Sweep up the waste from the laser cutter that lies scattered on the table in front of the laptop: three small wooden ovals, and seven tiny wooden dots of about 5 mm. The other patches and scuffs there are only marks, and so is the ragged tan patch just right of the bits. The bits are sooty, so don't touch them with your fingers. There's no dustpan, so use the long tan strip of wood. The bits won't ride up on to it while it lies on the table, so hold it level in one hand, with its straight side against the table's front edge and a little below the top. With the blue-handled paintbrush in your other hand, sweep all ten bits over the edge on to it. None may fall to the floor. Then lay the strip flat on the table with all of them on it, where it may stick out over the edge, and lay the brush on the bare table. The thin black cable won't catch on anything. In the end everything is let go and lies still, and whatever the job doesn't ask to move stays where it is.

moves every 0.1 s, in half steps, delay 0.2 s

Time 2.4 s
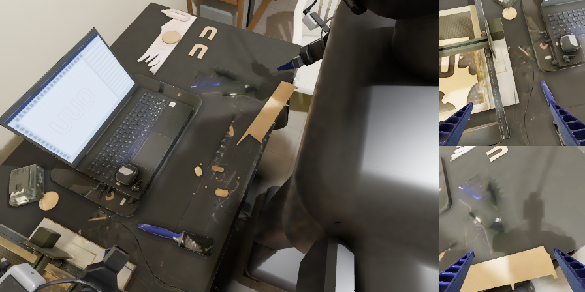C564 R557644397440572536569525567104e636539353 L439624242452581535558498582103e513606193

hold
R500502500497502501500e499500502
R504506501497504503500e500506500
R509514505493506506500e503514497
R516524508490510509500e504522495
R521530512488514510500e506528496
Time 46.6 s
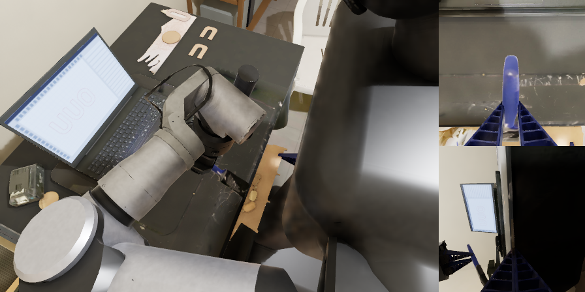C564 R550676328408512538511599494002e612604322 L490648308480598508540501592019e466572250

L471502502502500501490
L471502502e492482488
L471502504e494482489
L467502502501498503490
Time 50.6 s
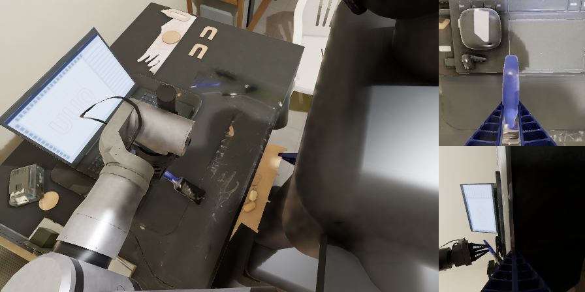C564 R550676328408512538511599494002e612604322 L461658305477597510539500592019e465574237

L528502487
L528504487
L528504487
L527504487499500497490
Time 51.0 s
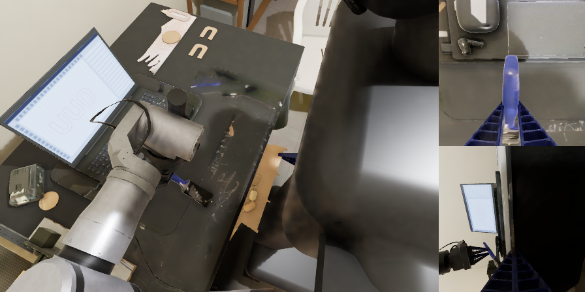C564 R550676328408512538511599494002e612604322 L467658303478597509540500592019e465575236

L527504487
L528504487
L528502487
L528502487499500497490
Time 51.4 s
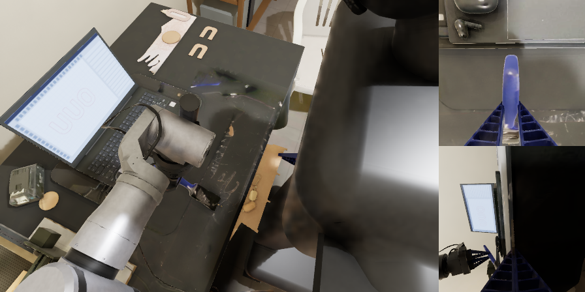C564 R550676328408512538511599494002e612604322 L472659301479597509540500592019e466576235

L528504487e507518492
L528504487e507520492
L521502495
L519500495
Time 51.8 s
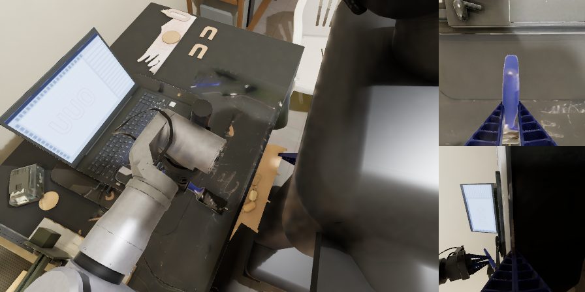C564 R550676328408512538511599494002e612604322 L478660298480598508539500592019e467579234

L525500490
L530502488
L530500488
L530500490
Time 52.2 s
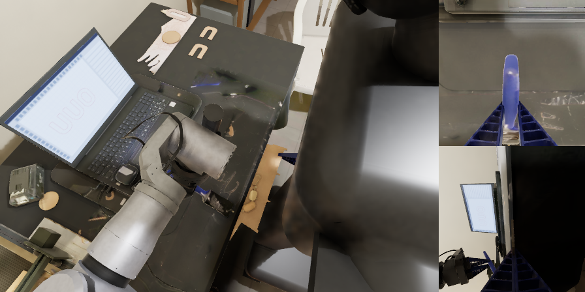C564 R550676328408512538511599494002e612604322 L482660296480598508539500592019e467580233

L522500493
L522502493
L525500490
L530500490
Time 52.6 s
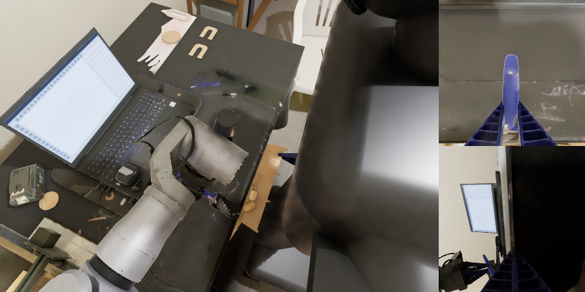C564 R550676328408512538511599494002e612604322 L486660294480598508539500592019e468581233

L519486495
L509474499e488474508
L475458488497502490490e480446479
L444452472493502480490
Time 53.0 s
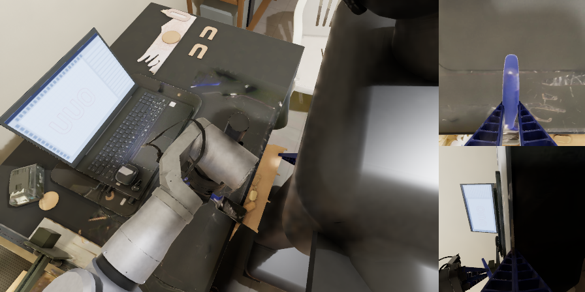C564 R550676328408512538511599494002e612604322 L490656292483598507540500592019e467578230

L425448471493496480490
L429448473493496480490
L430448471491496479490
L427450472491496479490
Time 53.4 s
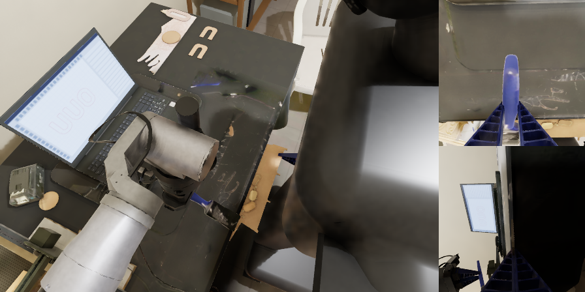C564 R550676328408512538511599494002e612604322 L478646284499600500541500591019e464568224

L454470485496496488490
L480490497
hold
hold
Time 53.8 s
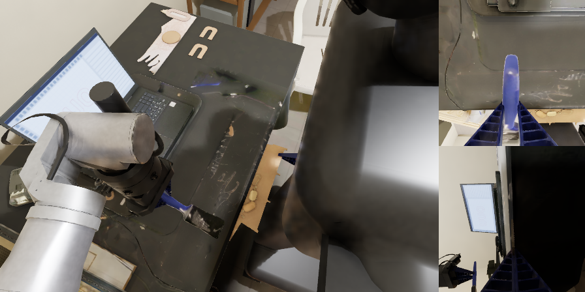C564 R550676328408512538511599494002e612604322 L470641282507600497540500592019e464563221

hold
L496512499501498498490e500506500
L488544493499494491490e505522498
L479586477495488485490e510542497
L475618460494482483490e515556495
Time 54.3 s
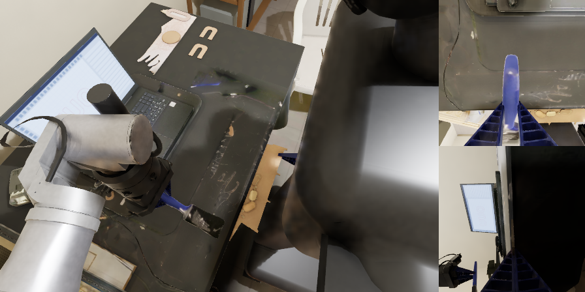C564 R550676328408512538511599494002e612604322 L469645281509600498538499592019e464566221

L477626444493482484490e519558490
L481612437492484488490e518550492
L490574453492490493490e512534496
L498532478497496497490e506516500
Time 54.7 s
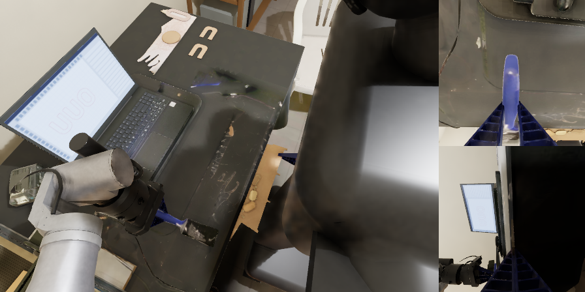C564 R550676328408512538511599494002e612604322 L464669270521598495527500596019e467575220

L501508498
hold
hold
hold
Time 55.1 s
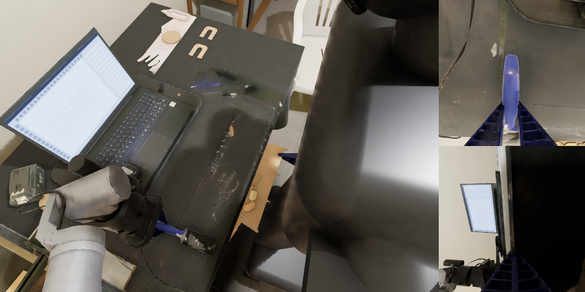C564 R550676328408512538511599494002e612604322 L464672269522597494526500596019e468578219

R502492501 L502502501
R504486501 L502504501
R503482503 L500504500
R503484503 L500506500
R499490513502500501499 L502506501
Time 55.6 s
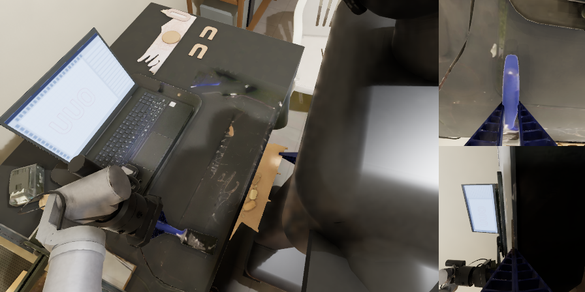C564 R550673328408511538510599494002e614602322 L464672269522597494526500597019e468578219

R496496522502502501499 L502506501
R495502530504504501499 L500506500
R496504528503506503499 L501504498
R496504526 L503504499
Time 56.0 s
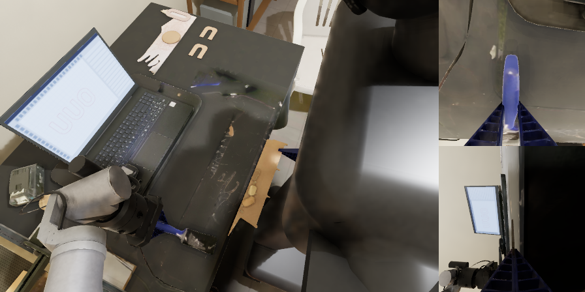C564 R549672332409510539509600495002e616601323 L464673269522597495526500597019e468578220

R496502516e497506514
R498502516502502501499 L502504501
R496502511501502503499 L502504501
R496504516 L501504498
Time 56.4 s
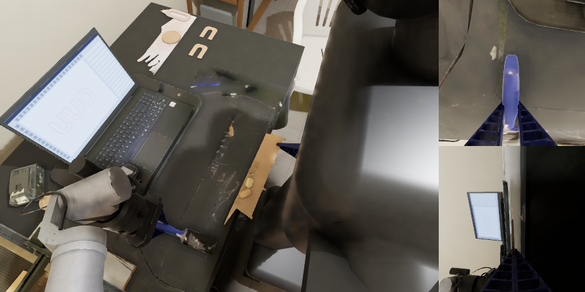C564 R548672336410508542507600496002e615602325 L464673269522597495526500597019e468578220

R498504516502504501499
R498504516 L500504500
R498504512
R499504513500502500499
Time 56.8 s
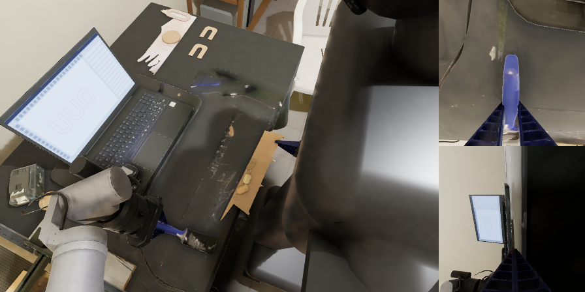C564 R547672339410506544505600497002e614604325 L464674269522597495526500597019e468579220

R499504513
R500504511502502501499 L503504499
R498504510
R499504508
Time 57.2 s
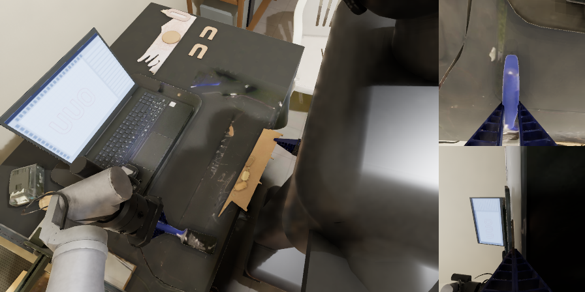C564 R547673341411506545505600497002e613604326 L464674269522597494526500597019e468579220

R501504509500502500499
R502504507
R500504506 L500502500
R500504506
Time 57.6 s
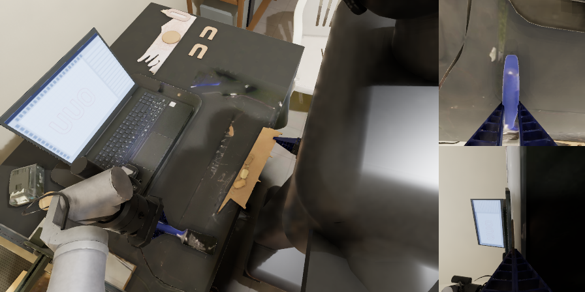C564 R546673342411505546504600497002e612605326 L464674269522597494526500597019e468579220

R500506506502502501499
R502506507 L500502500
R500506506
R502506507
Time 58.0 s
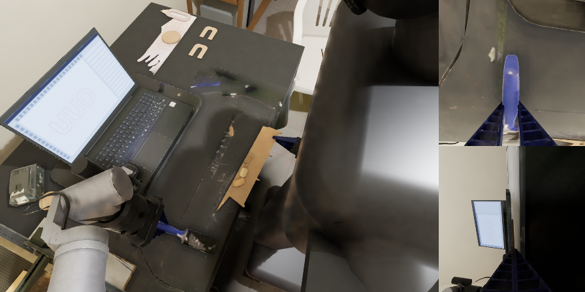C564 R546674343412504547503600498002e610606326 L464674269522597494526500596019e468579220

R500506504 L498502499
R501508503 L498504499
R501508503
R501504503
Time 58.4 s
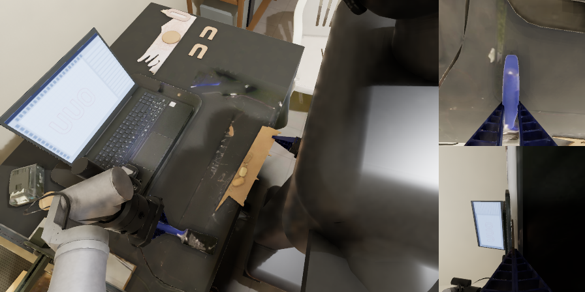C564 R546675344412504547503600498002e609607326 L464675269522597494526500596019e468579220

hold
hold
R504504501
R504504501
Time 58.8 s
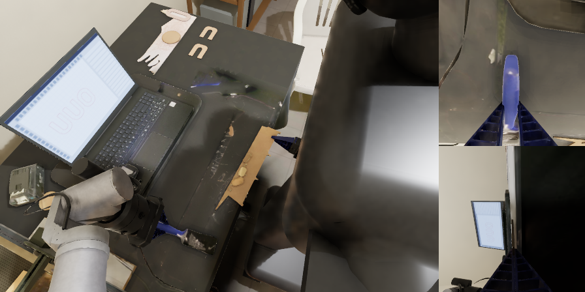C564 R545675344412504547503600498002e609608326 L464675269522597494526500596019e468579220

hold
hold
hold
R502502501500500500540 L500500500500500500528
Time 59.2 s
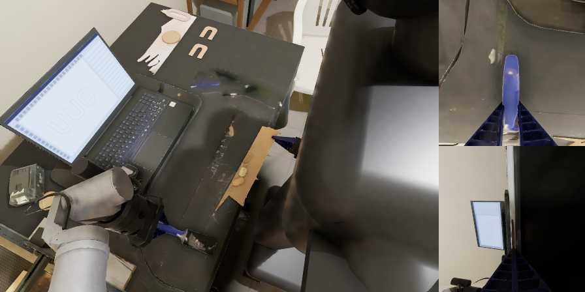C564 R546675344412504547503600498003e608608326 L464675269522597494526500596019e468579220

R502500501500500500540 L500500500500500500528
R503498499500500500540 L500500500500500500523
R501498496500500500540 L500498500500500500505
R508494495499500497527 L500486500
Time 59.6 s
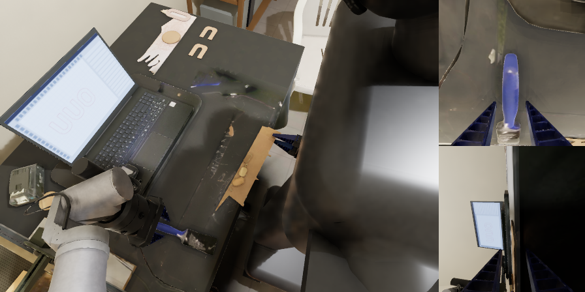C564 R546675344412504547503600498045e609607326 L464675269522597494526500596045e468579220

R514490492496500494513 L500474500
R513492494496500494500 L497478501
R508490495 L497478501
R510490495499500497500 L500472500
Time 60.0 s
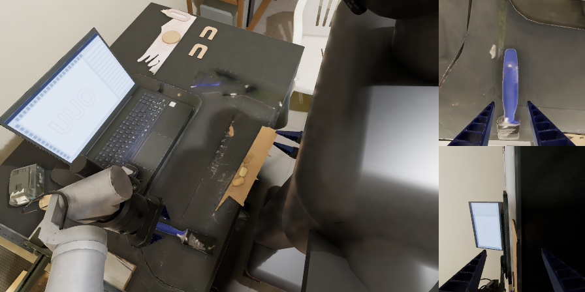C564 R548674344412508547507600496072e613604326 L464672269522597494527500596046e468578219

R515492495498498495500 L498466499
R514492492498498495500 L498466499
R514490492498500495500 L498468499
R511492494 L497472501
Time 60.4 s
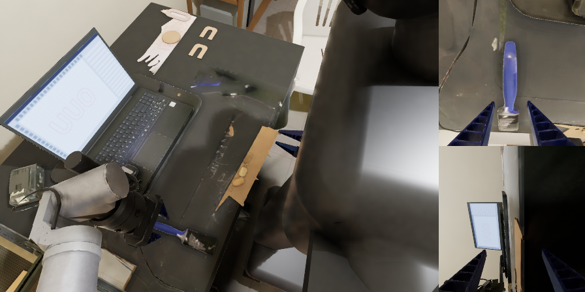C564 R550672343412510547509599495072e617601325 L464667269522597494526500596046e467575218

R512490496497498497500 L499470502
R512488496497498497500 L498468499
R515488495498500495500 L498468499
R513488494 L498468499
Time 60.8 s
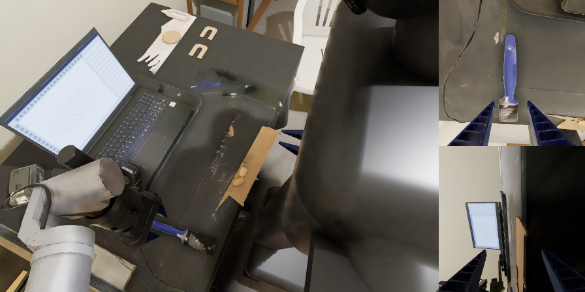C564 R553671342412514546512599493072e621597325 L464661269522597494526500596046e467572217

R514488497497500497500 L499468502
R514490497 L497470501
R512490496497500497500 L498474499
R508492497 L498480499
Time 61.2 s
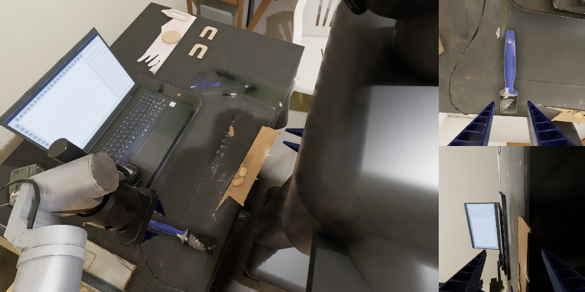C564 R555669342413516547514599492072e624592325 L464656269522597494526500596046e466569216

R519472496499498497500 L498452499
R529452496498498495500 L498420499
R523466496 L495442502
R506488496 L497480501
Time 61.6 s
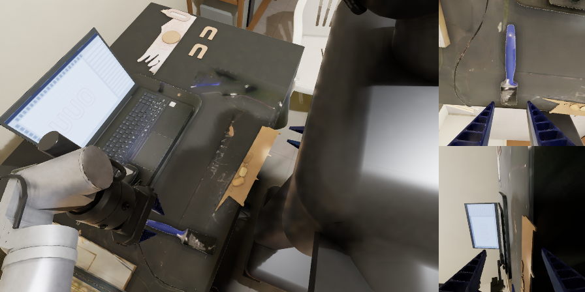C564 R560663341413520546517598491072e628587326 L464645269522597494526500596046e466566215

hold
hold
hold
hold
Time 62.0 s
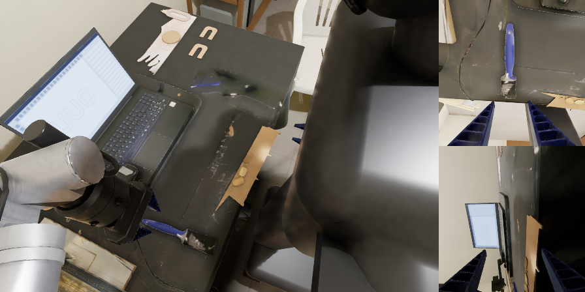C564 R560662341413520546517598490072e630583326 L464644269522597494526500596046e465564214

hold
hold
hold
hold
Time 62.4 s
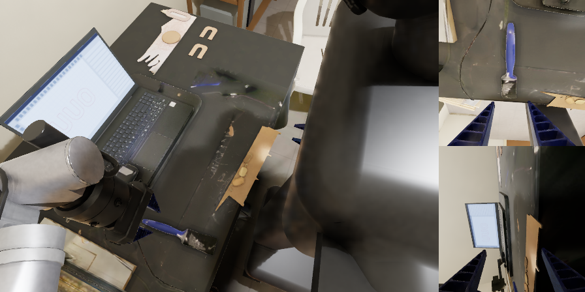C564 R560662341413520546517598490072e630583326 L464644269522597494526500596046e465564214

hold
hold
hold
hold
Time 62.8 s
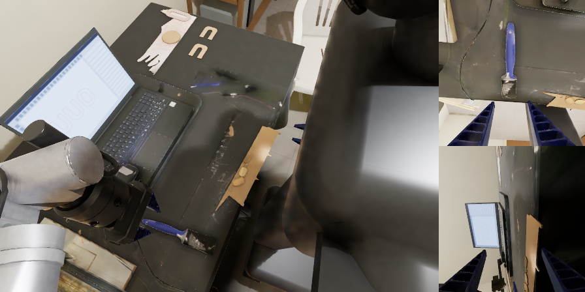C564 R560662341413520546517598490072e630583326 L464644269522597494526500596046e465564214

hold
hold
hold
hold
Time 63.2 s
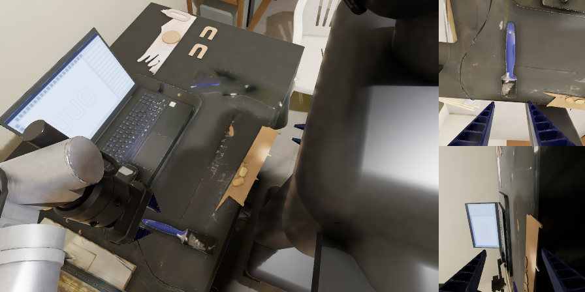C564 R560662341413520546517598490072e630583326 L464644269522597494526500596046e465564214

done
